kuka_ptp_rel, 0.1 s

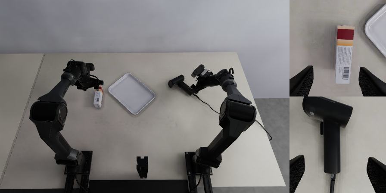R joints -15 106 -69 33 46 -82, 418 -315 109, 37 36 -86, 72 -69 2, 85. L joints -6 106 -77 -1 61 -6, 370 268 135, 12 -1 -99, 1 -100 1, 61. Camera -116 -29 956, 47 0 -88, 0 -100 0

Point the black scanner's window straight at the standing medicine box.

R: PTP_REL {A1 -0.10, A2 0.79, A3 -0.63, A4 0.14, A5 0.28, A6 -0.61}
R: GRIP(80.1)
L: PTP_REL {A1 -0.06, A2 -0.57, A3 0.41, A4 0.28, A5 -0.21, A6 -0.14}
L: GRIP(62.4)
